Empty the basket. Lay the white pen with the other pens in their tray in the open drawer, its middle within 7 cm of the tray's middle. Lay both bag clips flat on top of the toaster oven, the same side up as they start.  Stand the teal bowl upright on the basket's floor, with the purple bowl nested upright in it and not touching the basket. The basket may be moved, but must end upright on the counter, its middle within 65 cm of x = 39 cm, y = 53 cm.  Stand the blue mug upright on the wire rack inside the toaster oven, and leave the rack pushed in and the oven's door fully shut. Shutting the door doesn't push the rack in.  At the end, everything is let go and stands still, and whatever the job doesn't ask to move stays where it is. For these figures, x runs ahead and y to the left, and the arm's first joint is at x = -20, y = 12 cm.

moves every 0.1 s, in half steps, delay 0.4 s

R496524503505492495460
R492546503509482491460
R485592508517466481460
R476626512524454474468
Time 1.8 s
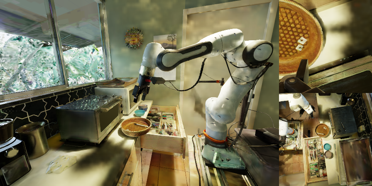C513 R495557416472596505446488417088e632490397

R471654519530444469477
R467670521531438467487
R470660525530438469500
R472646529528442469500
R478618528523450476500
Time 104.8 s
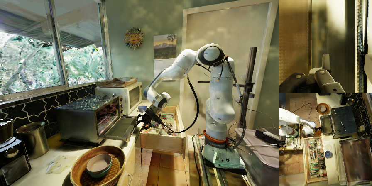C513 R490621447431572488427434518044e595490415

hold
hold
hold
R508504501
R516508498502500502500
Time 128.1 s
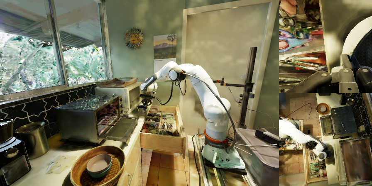C513 R515618556489599505408488537004e577513453

R486340452
R473372421497496496496
R463400396497494496496
R450436364497492494496
R446464336497490494496
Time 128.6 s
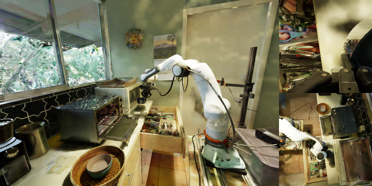C513 R514592553488599505408487537004e582506447

R442486315495490497496
R443494305495490497496
R445498306498492498496
R444498312500492500496
R443498317500492502496
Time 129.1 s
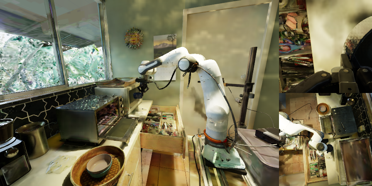C513 R503575533489599505406488533004e586498436

R443498319500492502496
R438500324500492502496
R432500326500492502496
R420506337500494502496
R411512344
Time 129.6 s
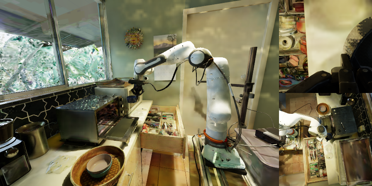C513 R490574496491600503404490527004e592492424

R406516365
R404520381
R409522409
R410520427
R422522452
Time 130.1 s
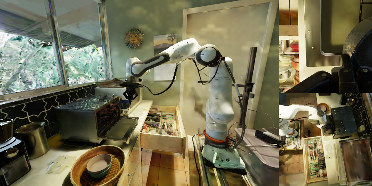C513 R476574461490599502403490522004e594491416

R432524468
R447526484
R456528493
R464530500
R470530503
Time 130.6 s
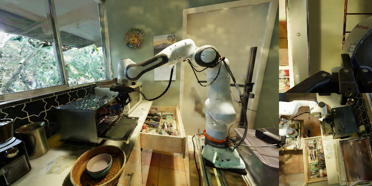C513 R465578442490599503403490522004e588492415

R472522504
R476514504
R478508503
R480504503
R480504503
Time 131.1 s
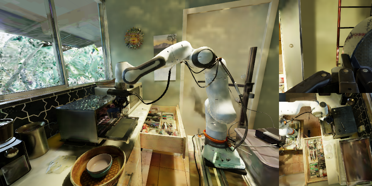C513 R461582440490599503403490522004e584494415

R480504503
R480504503
R484502502
R488502502
R494500501
hold
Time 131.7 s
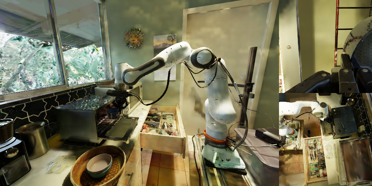C513 R460584440490599503403490522004e583494416

R502498500
R506496501
R506498499
R506498499
R506498497
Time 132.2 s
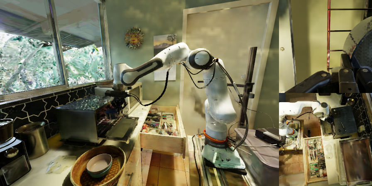C513 R458584440489599503403489522004e581495416

R506498497
R506498497
R506498497
R506498499
R506498499
R506498497
R506498497
R504498497
R504500497
hold
R502502498500500500532
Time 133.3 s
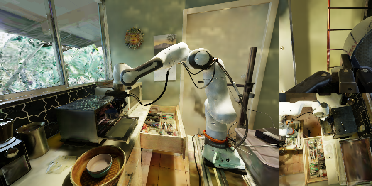C513 R458584441490599503403489523004e581495416

R502502498500500500532
R502502500500500500531
R502502500500500500522
R502502500500500500513
hold
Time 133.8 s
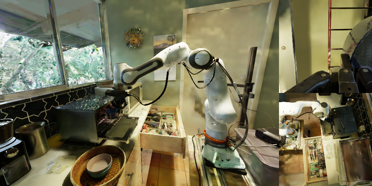C513 R458584440490599503403490523009e581495416

hold
hold
hold
R502480500
R504458499
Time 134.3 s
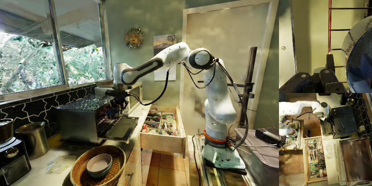C513 R459584440490599503403490523036e582495416

R510448500499500504500
R512446502
R528462512497496519500
R546480521495494531500
R574498535490490554500
R603508547489486569500
R618514552492486576500
R620516552494488576500
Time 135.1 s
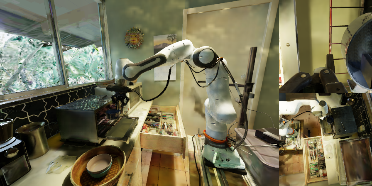C513 R461576440485599501404485523036e588493415

R593512536501494555500
R557516529508494549500
R525514520512496537500
R504516524512496539500
R501522532515498532500
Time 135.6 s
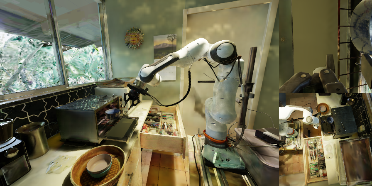C513 R474577448447584488416450521036e610488411

R490524540515498534500
R485524543519500529500
R475530548519502531500
R470526551520502527500
R460528553520502527500
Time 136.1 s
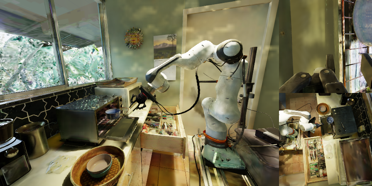C513 R480581451427567487431430520036e618488414

R451528550521500529500
R444530545518500522500
R442534544516500512500
R437536538512500502500
R432538531512500498500
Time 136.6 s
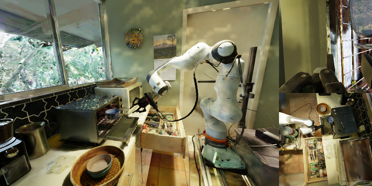C513 R478585455414551491448416517036e614488418

R435536526510500496500
R441536522510500496500
R454530517510500496500
R468524513510500496500
R478518512508500497500
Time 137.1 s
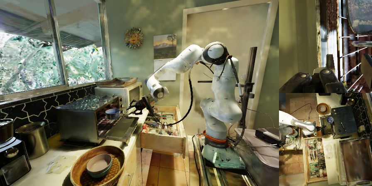C513 R471589458410543492456411514036e604489418

R481512511508500497500
R485510510508500497500
R485510510508500497500
R487510510506500497500
R491510509505500495500
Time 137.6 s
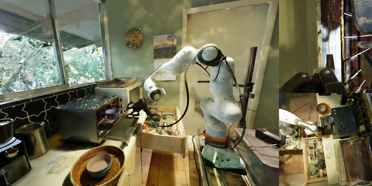C513 R466592459410544493456411514036e596490417

R497508509
R501504508
R505502505
R505498503
R506496501
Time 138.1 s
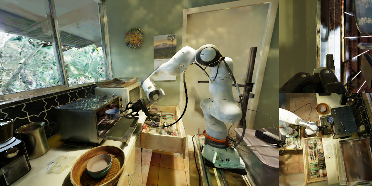C513 R464593459411544493455411511036e594491417

R504496499
R504496497
R503496495
R503496495
R503496495
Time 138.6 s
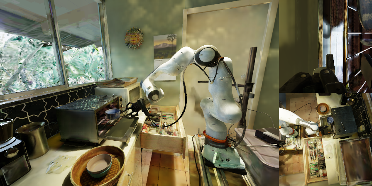C513 R464594461411545495454412511036e593491417

R504496497
R504498497
R504498497
R504500497
R504502497
R504504497
R504504497
R504502497
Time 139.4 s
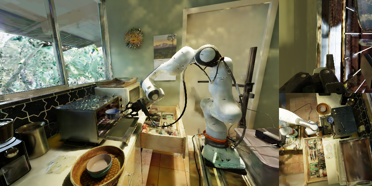C513 R464593461411545495454412510036e594491417

hold
hold
hold
hold
hold
hold
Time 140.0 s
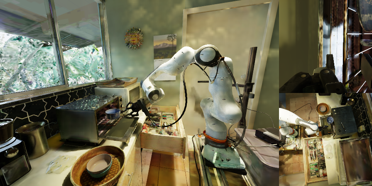C513 R464593460411546494454412511036e594491417

hold
R498502500500500500464
R498502500500500500464
R498502500500500500466
R498502500500500500476
R498502500500500500486
R498502500500500500489
R498502500500500500489
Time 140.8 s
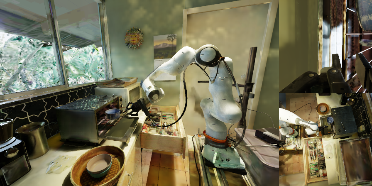C513 R464593460411546494454412511019e594491417

R469502507500500500489
R439502514
R426502518
R400502522
R391502525
R391502525
R412502520
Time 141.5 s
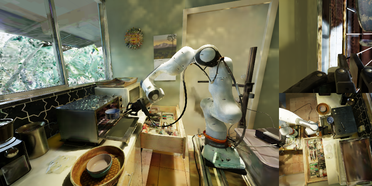C513 R463593461411546494454412511010e593491417

R420502517
R430502515
R433502515
R439502514
R443502511
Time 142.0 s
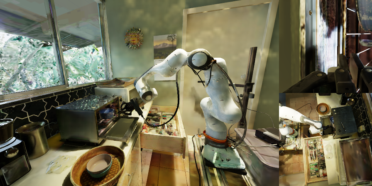C513 R451593463412546495453412511010e582495416

R449502510
R451502510
R453502509
R453502509
R459502509
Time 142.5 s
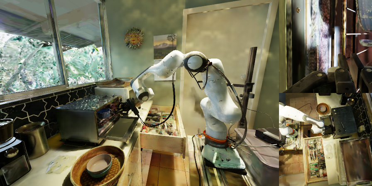C513 R444593465412546495453412511010e577497416

R465502508
R470502505
R472502504
R476504504
R484504502
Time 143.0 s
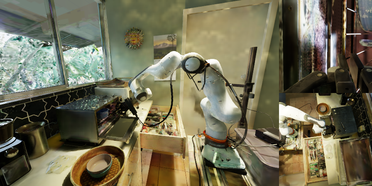C513 R440593466411546495453412511010e574499416

R490504500
R498504498
R502504498
R506504497
R506504497
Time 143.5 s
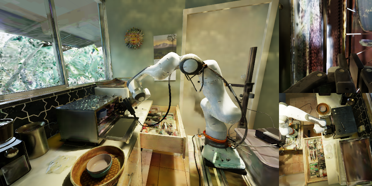C513 R437593467411546495454412511010e571501416

R506504497
R506504497
R506504497
R506504497
R506504497
R506504497
R506504497
R506504497
R506504497
R506504497
R506504497
R506504497
R500504498
R494504499
R492504499
R486504502
R480504503
R478504503
R472504504
R466504505
R465504508
R463504508
R461504508
R463504508
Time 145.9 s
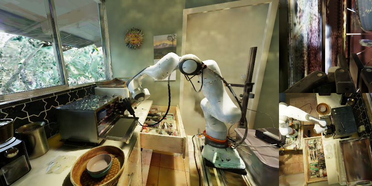C513 R436593467411545494454412511010e571501416

R466504505
R470504505
R500500500
hold
hold
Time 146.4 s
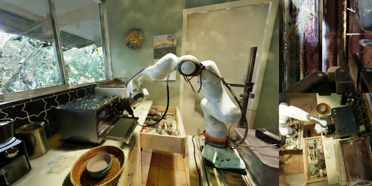C513 R434593467411545494455412511010e569502416

hold
R500500500500500500519
R500500500500500500519
R500500500500500500519
R498494502500500502511
R495484507
R495484507
R495484507
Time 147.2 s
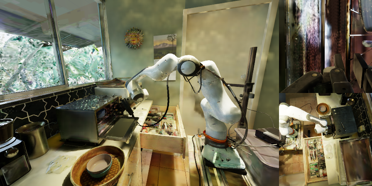C513 R434594467411546494454412511023e569502416

R495484507
R495484507
R495486505
R498490502
R500496500
hold
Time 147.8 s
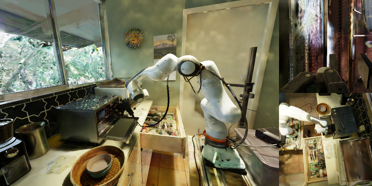C513 R434594467411546494454412511029e569502416

hold
hold
R522492501500500498514
R543482501500500498514
R575478490499500494512
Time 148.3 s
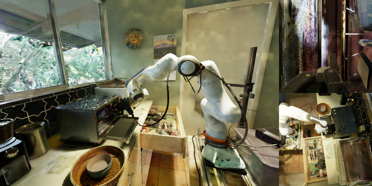C513 R433593468411545494455411510029e569502416

R602478480498500490500
R639486460497500482500
R667492443494500477500
R691508427491500469500
R704518419490500465500
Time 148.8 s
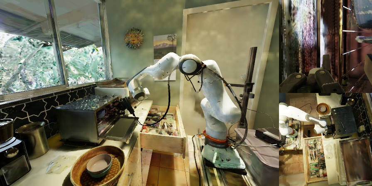C513 R437591468411545494455411511043e573500416

R704526419490500465500
R698528422491500467500
R677532431489502471500
R659534441492502473500
R624552454493502481500
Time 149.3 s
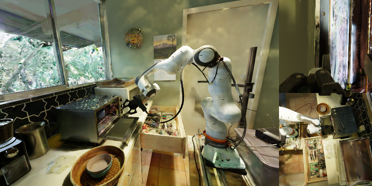C513 R464592461418557493442419513043e594491416

R598568464496504486500
R565588478496504490500
R543602487499504494500
R519598495501502494500
R502592500
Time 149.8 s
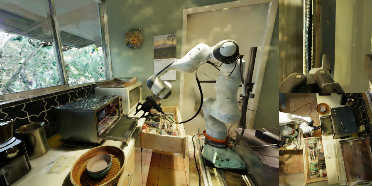C513 R491599450429569489430430515043e615488416

R485578506
R470564515
R461554522
R457550525
R459546525
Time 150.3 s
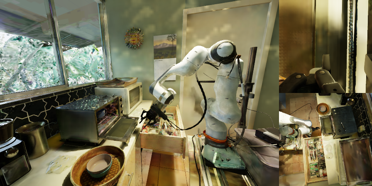C513 R499613446431571489428433517043e611488416

R461542524
R471532523
R481524521
R487516518
R492510515
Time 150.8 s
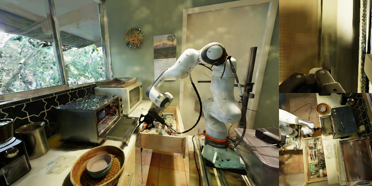C513 R494621446431572488428433516043e599489416

R492508515
R494506515
R496506513
R497506507
R496506501
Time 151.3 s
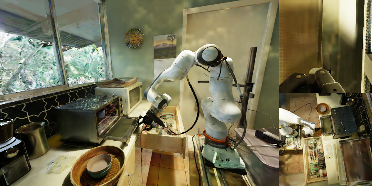C513 R492624447432572488427433516043e594491416

R497504496
R499502496
R499500496
hold
hold
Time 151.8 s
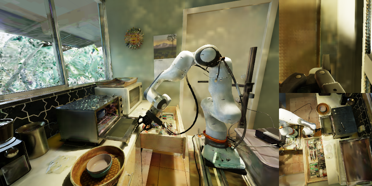C513 R491625449431572489428433517043e592491416

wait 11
R494472501499502496500
R486446502499502492500
R481420505498500484500
R476404504497500480500
R470392503497502480500
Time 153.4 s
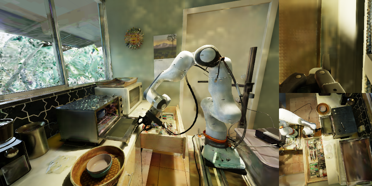C513 R491625449431572489427433517043e593491416

R464384504498504484500
R452378506498504486500
R442376507496504488500
R433380509496502486500
R435394510493502483500
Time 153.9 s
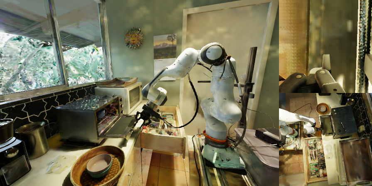C513 R490615450441580487419444518043e600489415

R439416514494500477500
R444430515494500475500
R438440518494500473500
R433450523495502470500
R423460526495502470500
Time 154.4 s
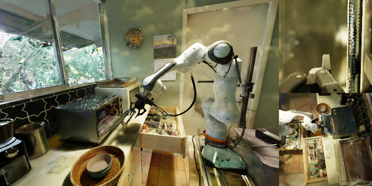C513 R481594451447584486416450520043e608488415

R418466529497502468500
R412476530497500468500
R410482532499500468500
R406490535499500468500
R405496537499502466500
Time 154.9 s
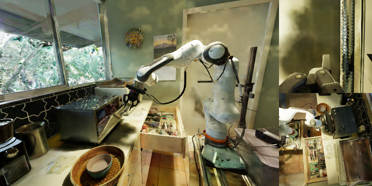C513 R470579452456588482411460522043e601489416

R432482533499502470500
R460466529500502474500
R491448520501502480500
R513428516501502484500
R532422511502502488500
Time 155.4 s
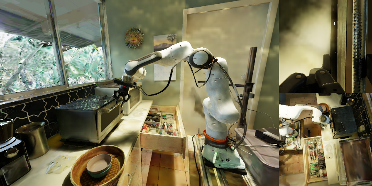C513 R455572455468592479406473522043e585494418

R548424507502502488500
R567436500502504488500
R582444495502504488500
R568468497502504489500
R555490499502504489500
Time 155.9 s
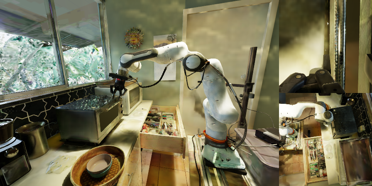C513 R452560456473594477405478521043e579497420

R541510502502504489500
R531522503502504488500
R527524504504504487500
R523522504504504487500
R519514503503502491500
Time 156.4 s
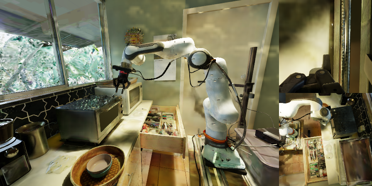C513 R459549455473594477405478522043e585494419

R512506502
R509500503
R506498501
hold
hold
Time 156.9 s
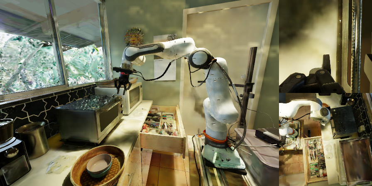C513 R462552455477595479404482522043e586494419

hold
hold
hold
hold
hold
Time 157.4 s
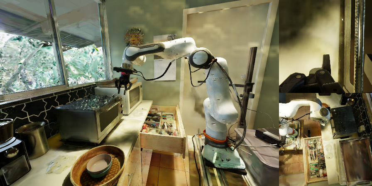C513 R463551455478595479404482523043e587493419

hold
hold
hold
hold
hold
